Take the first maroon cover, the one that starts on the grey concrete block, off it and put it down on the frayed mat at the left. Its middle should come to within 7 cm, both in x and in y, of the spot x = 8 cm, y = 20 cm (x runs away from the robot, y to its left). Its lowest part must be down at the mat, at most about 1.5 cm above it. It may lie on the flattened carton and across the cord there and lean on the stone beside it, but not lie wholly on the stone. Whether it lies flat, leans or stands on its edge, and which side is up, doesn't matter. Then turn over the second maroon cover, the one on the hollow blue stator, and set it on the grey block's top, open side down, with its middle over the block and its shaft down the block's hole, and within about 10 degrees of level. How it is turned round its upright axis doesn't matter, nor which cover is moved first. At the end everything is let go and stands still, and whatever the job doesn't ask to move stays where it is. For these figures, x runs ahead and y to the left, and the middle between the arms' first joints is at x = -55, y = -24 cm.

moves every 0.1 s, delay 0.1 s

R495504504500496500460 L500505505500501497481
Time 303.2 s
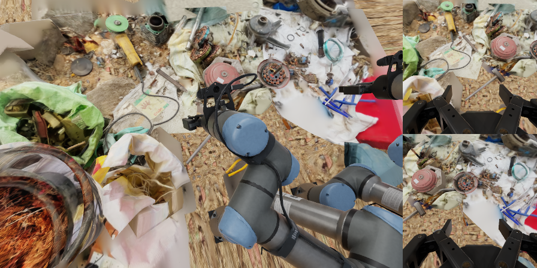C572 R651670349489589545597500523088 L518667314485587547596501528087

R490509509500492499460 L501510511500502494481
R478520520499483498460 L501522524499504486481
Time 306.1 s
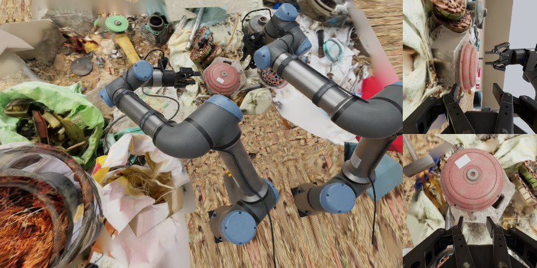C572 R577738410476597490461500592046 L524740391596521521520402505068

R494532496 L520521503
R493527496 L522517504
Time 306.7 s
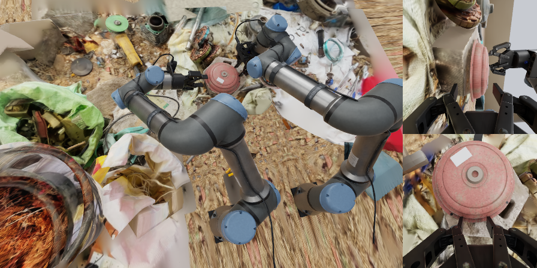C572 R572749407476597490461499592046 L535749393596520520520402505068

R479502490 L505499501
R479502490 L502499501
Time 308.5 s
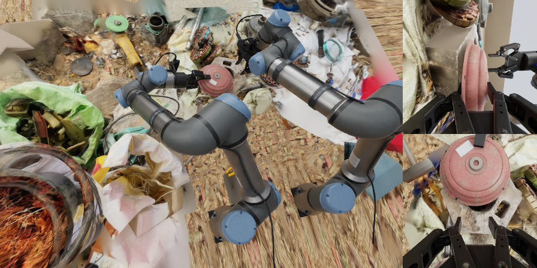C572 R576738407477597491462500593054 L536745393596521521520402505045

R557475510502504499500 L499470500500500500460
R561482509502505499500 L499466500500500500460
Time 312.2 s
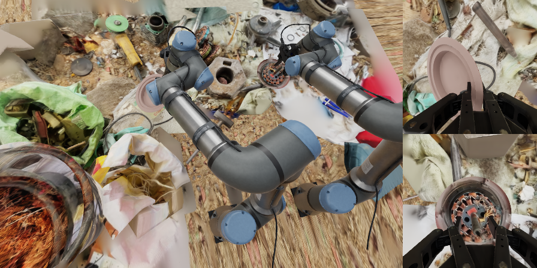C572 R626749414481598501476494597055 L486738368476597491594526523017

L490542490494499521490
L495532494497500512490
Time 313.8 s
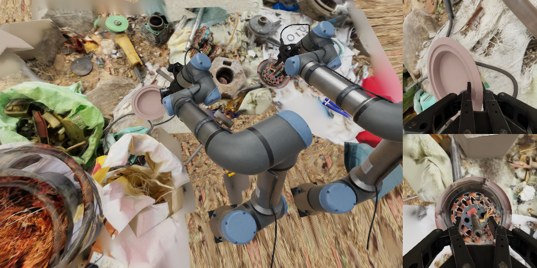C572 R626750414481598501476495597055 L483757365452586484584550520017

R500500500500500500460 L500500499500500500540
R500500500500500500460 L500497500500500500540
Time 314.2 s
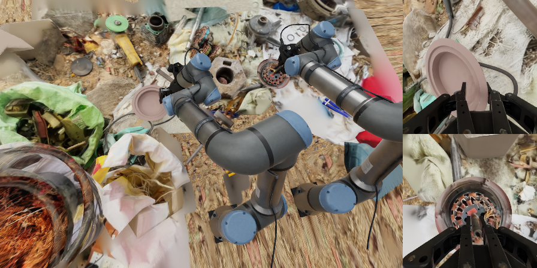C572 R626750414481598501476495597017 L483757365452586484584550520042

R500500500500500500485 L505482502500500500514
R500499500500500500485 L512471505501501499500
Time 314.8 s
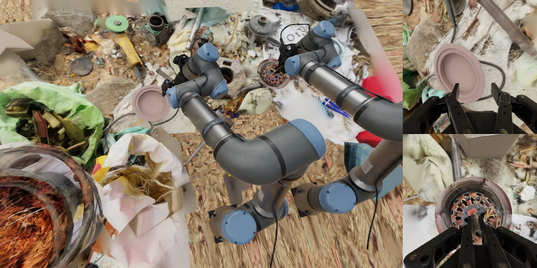C572 R626749414481598500476495597015 L490742368455588488587547517063

R494458498506500502490 L543454522510525485500
R485448495514499504490 L546455523511529482500
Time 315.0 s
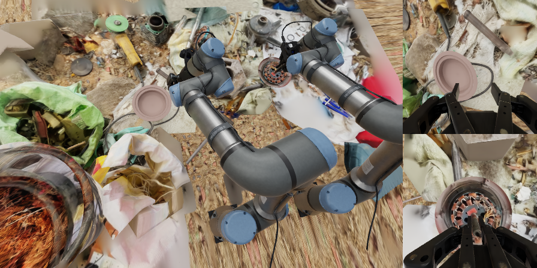C572 R626744413481598502476493597015 L498733372462592498592538507063

R479446492519499506490 L546456523511529481500
R469451487528498509490 L545456522511529481500
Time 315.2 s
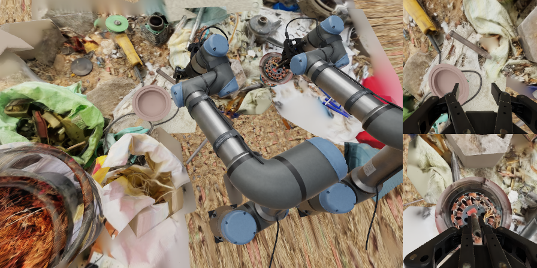C572 R623735413478597510475484596015 L506726376473596511596528492063

R464458485532498510490 L545456523512530482500
R460470483536498511490 L545455523512530482500
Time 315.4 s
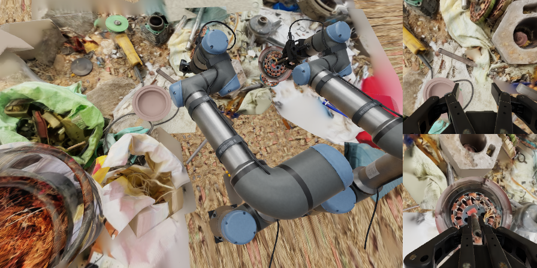C572 R615725410471590532476461589015 L517716381492597523595515472063

R460475484536498511490 L545455523512530481500
R461483483536498511490 L546457523511529481500
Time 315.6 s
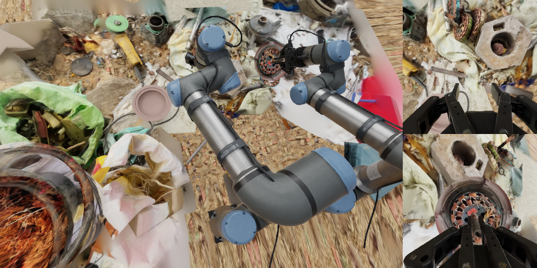C572 R608720407465578551479440577015 L525708386509595530589506455063

R461485483536498511490 L547461522512529481500
R460488482537498511490 L551468523512530481500
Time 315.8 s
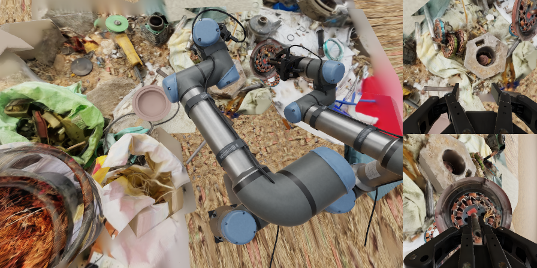C572 R602718405460567563481427565015 L532702389522592533582501443063

R460491482536498511490 L553474524512530481500
R464492483532499509490 L550482522510527483500
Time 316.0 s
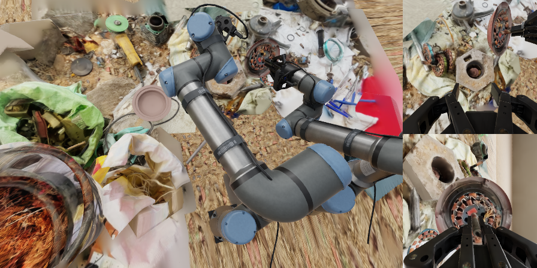C572 R595716402455547576486412546015 L541697393539585535570497429063

R469493485528499509490 L546487520509524485500
R479494489520499506490 L533493514506517489500
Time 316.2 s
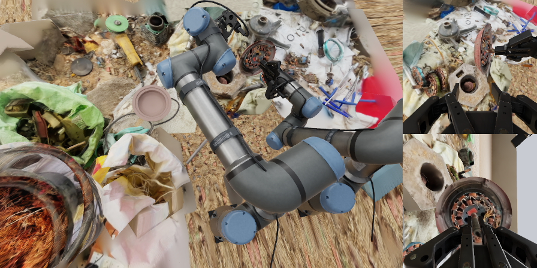C572 R588714399452528583492404528015 L550693397553578532557495418063

R485497492515499504490 L524495510504512492500
R494497497507500502490 L511498504502505497500
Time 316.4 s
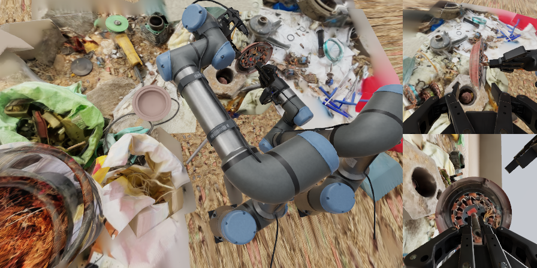C572 R585713397451516586495401515015 L556692399562573529547495412063

R497499499503500501490 L505499502
R501498500
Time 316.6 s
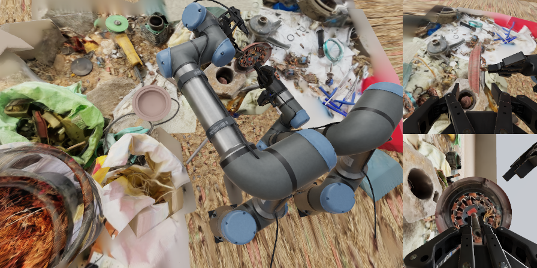C572 R583713396451512586496401511015 L558692400564572528544495410063

R500498500
R501497500
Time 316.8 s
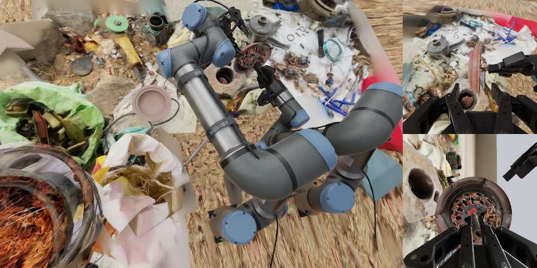C572 R583713396451512586496401512015 L558692400564572528544495410063

R501497500
R501498500
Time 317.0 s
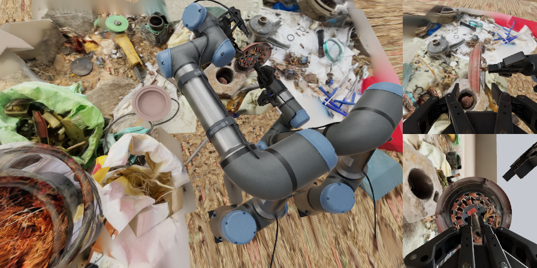C572 R583713396451512586496401511015 L558692400564572528544495410063

hold
hold
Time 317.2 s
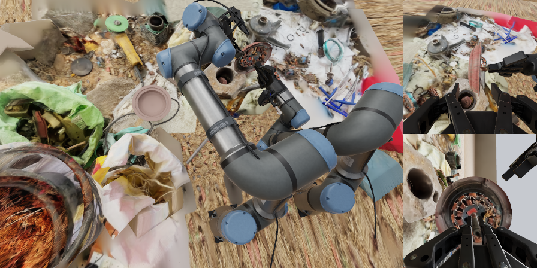C572 R583713396451512586496401511015 L558692400564572528544495410063

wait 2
L503504501
L506508503
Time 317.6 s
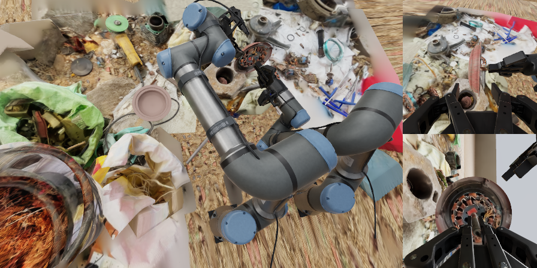C572 R583713396451512586496401511015 L558692400564572528544495410063

L513515506
L517521509500501500500
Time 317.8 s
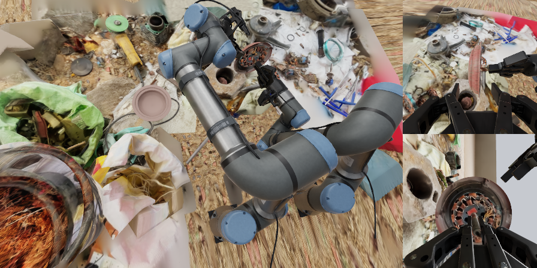C572 R583713396451511586496401511015 L559693401564572528544496410063

L520525510
L520525510
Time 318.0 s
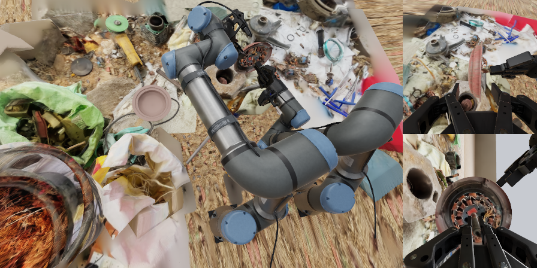C572 R583713396451511586496401511015 L563697402564572528544496410063

L519523508
L518522508
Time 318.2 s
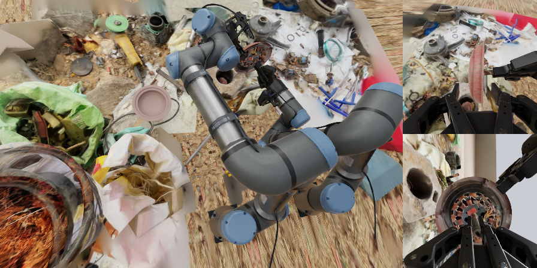C572 R583713396451512586496401511015 L566701404564572528543496410063

L513517506
L510513504
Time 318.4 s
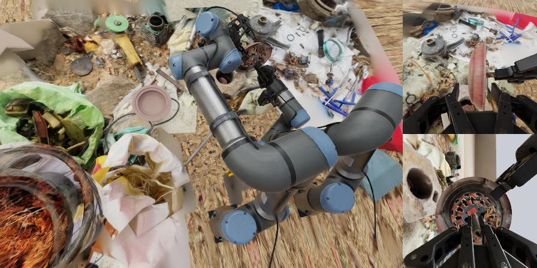C572 R583713396451512586496401511015 L569704405564572528543496410063

L504507502
L502504501
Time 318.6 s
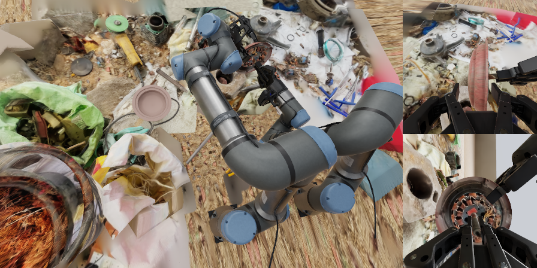C572 R583713396451512586496401511015 L571706406564572528543496410063

hold
hold
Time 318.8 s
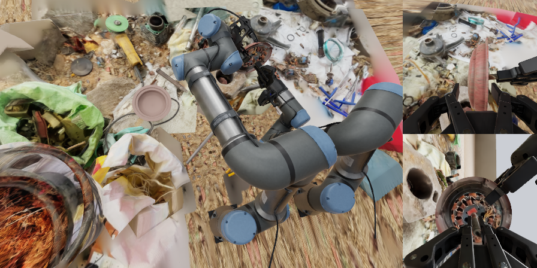C572 R583713396451512586496401511015 L571706406564572528543496410063

hold
L500501500499500499460
L501502500500500499460
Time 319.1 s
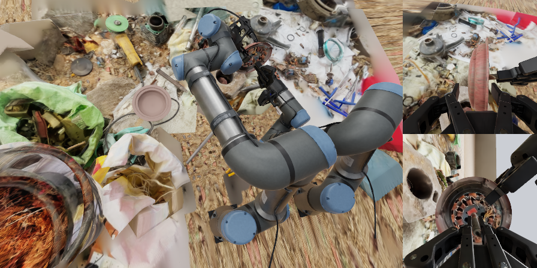C572 R583713396451512586496401511015 L571706406564572527543496410063

L501501500500500500460
L500502501500500500460
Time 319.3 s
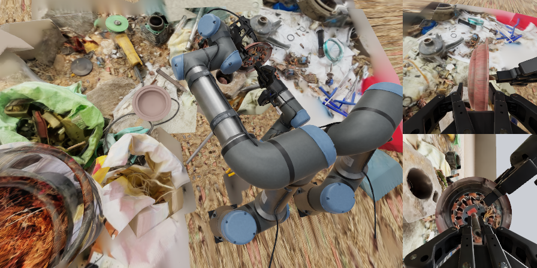C572 R583713396451512586496401511015 L571707406565571527543495410034

L500500500500500500466
L499500501500500500471
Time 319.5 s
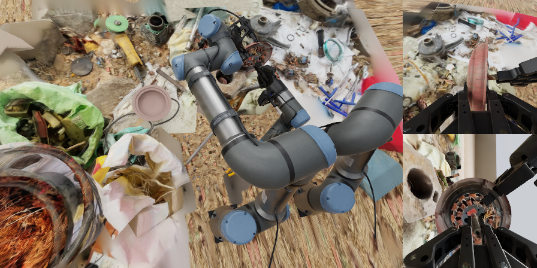C572 R583713396451512586496401511016 L572707406565572527543495410029

L499499500500500500471
L499499500500500501471
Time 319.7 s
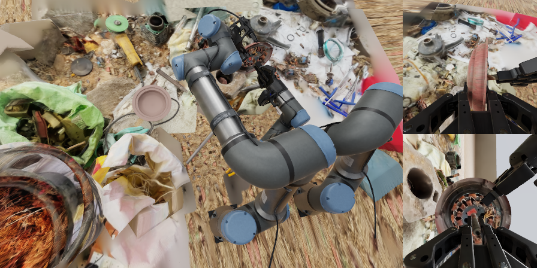C572 R583713396451512586496401511016 L572707406565571527543495410029

hold
R500499500500500500538
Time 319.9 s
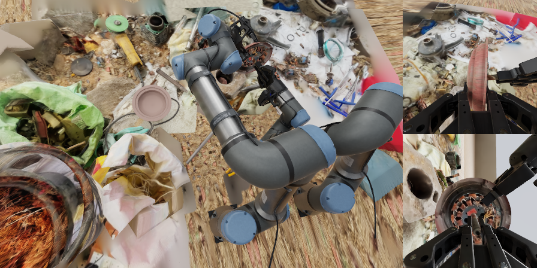C572 R583713396451512586496401511016 L572707406564572527543495410029

R500499499500500500538
R501499498500500500538
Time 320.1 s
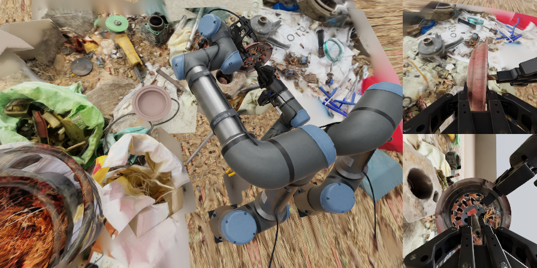C572 R583713396451512586496401511021 L572707406564572527543495410029

R502499496500500500526
R505498490500500500512
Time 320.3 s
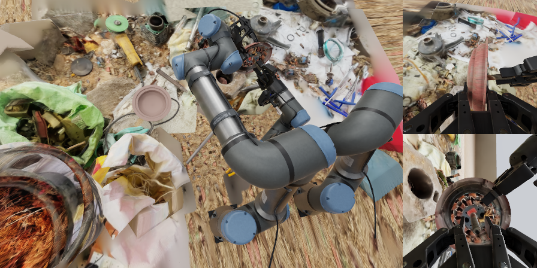C572 R584713396451512586496401511047 L571707406564572527543495410029

R508497485
R516495475499500499500 L498499500504502499490
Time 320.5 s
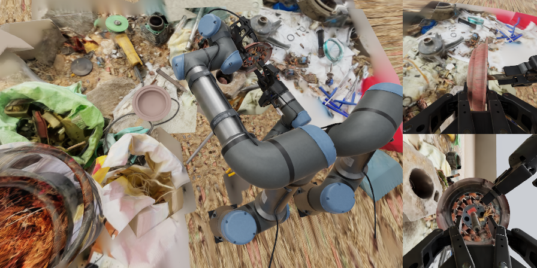C572 R585713394451512586496401511053 L571707406564572527543495410029

R521493470498500499500 L496500500507504499490
R532490469493499495500 L492501500516510499490
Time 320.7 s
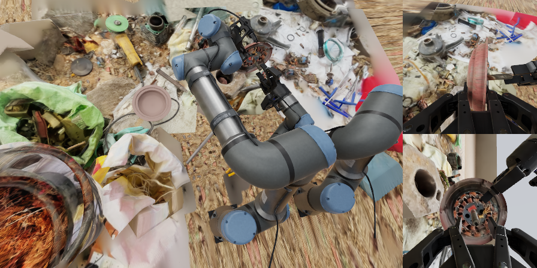C572 R589712388451513586495401512053 L571707406565570528541498409029

R538487473488498492500 L490501500522513500490
R546484483481496488500 L486502499530518499490
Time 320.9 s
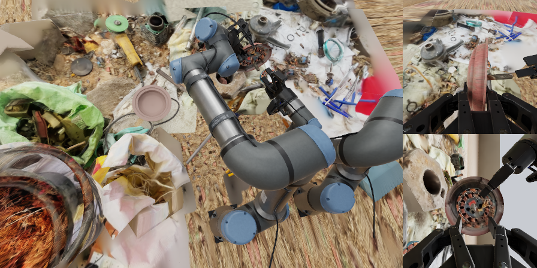C572 R593710384451518585492402517053 L570707406567568531536506407029

R531488491486497491500 L491500499520512499490
R534487498484497490500 L489501499522514499490
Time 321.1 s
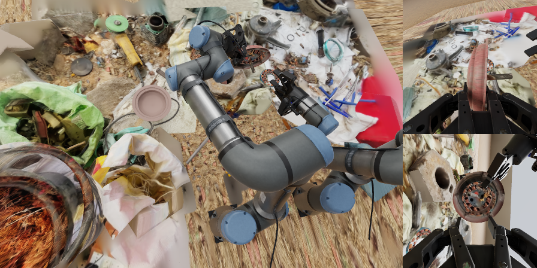C572 R601708381451531581484405527053 L568707406571562535527522406029

R520492498489498493500 L494502500512508500490
R532485499485498490500 L489503499522514499490
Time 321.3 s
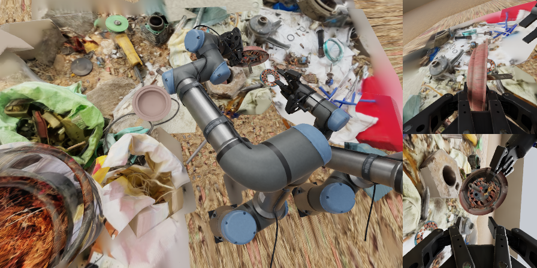C572 R608705381452544576477410537053 L565707406574556537518537409029

R530489499483497488500 L489503499526516499490
R533485501484497489500 L483505498536521498490
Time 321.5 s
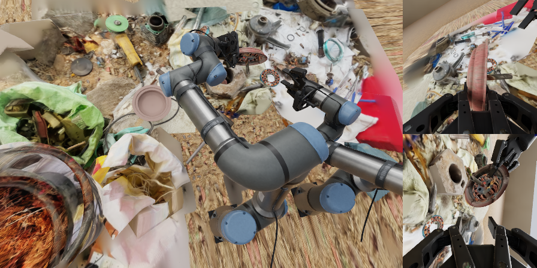C572 R611705380453551572472414543053 L565707406576553537513544411029

R523490500488498493500 L483507498535521499490
R510496500495499497500 L483512498535521499490
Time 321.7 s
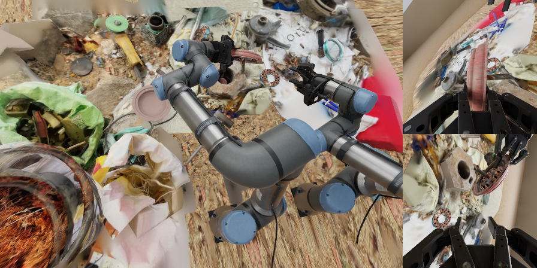C572 R617702380456561565466421551053 L562708405582543538502563422029

R504497500 L485513498532520499490
L489512499523514499490
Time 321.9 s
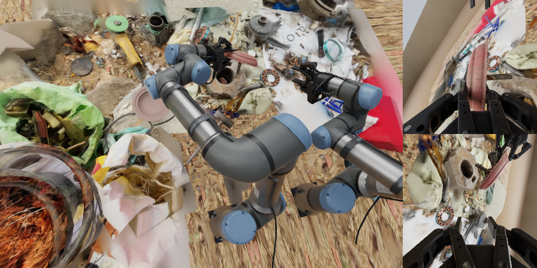C572 R619702380457564563464423553053 L559710405587535535493578438029

L488515498524515499490
L488519497525516499490
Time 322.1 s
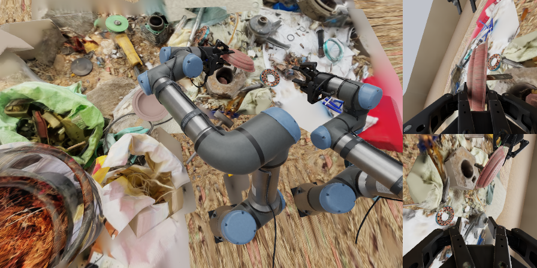C572 R619702380457564563464423553053 L557712405590530531488586451029

L488517497523514499490
L490516497521513499490
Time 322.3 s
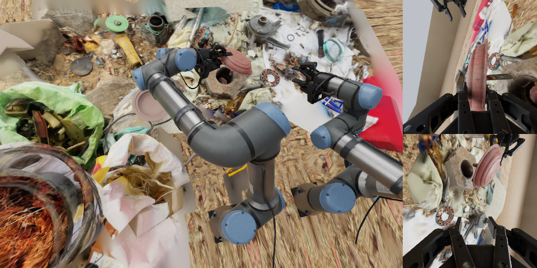C572 R619702380457564563464423553053 L555715404593525526485593467029

L490516497521512499490
L490516498520512499490
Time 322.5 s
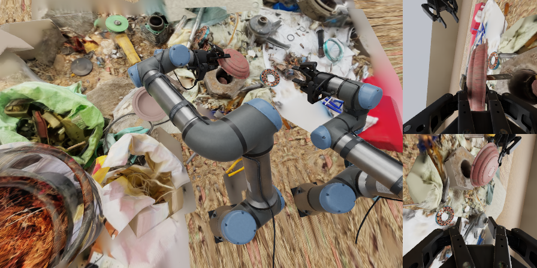C572 R619702380457564563464423553053 L553717403595521522483596480029

L493513498514508499490
L497506498505504499490
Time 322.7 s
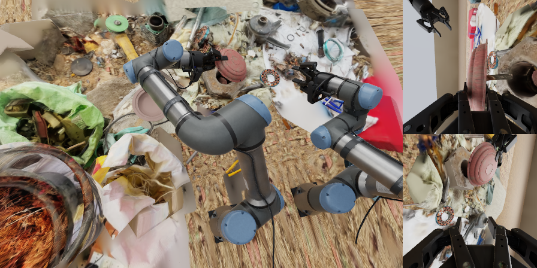C572 R619702380457564563464423553053 L552720403597518518483598493029

L498504499
hold
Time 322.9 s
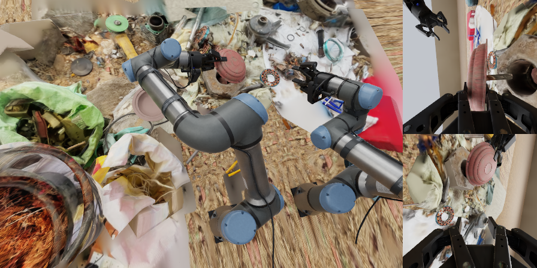C572 R619702380457564563464423553053 L551721403597517516483599497029

L499502500
hold
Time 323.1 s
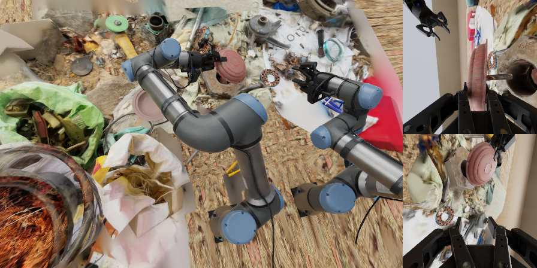C572 R619702380457564563464423553053 L551721403597517516483599497029

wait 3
L500505500
L500510500
L500521500
L500528500
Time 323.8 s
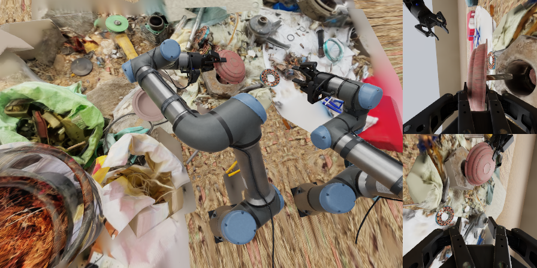C572 R619702380457564563464423553053 L551723403597517516483599497029

L500529500
L500524500
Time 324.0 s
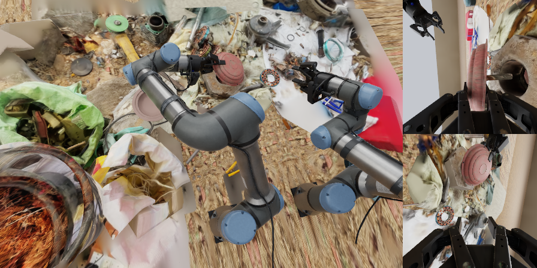C572 R619702380457564563464423553053 L551728403597517516483599497029

L500516500
L500510499
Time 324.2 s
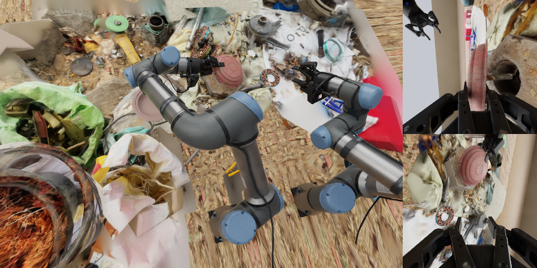C572 R619702380457564563464423553053 L551732403597517516483599497029

L500504499
L501502499
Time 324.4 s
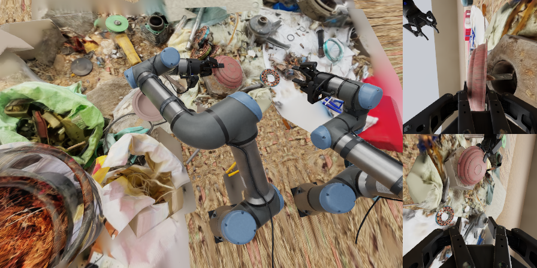C572 R619702380457564563464423553053 L551734403597517516483599497029

hold
hold
